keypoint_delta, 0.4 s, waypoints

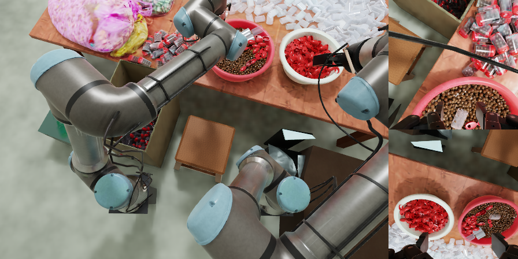R 414 573 398, 1 88 48, -100 0 1, 88. L 87 771 624, 8 99 11, -26 -9 96, 50. Camera 999, 1 95 31, 100 -1 0

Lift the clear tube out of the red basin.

L622582553509508482458497468
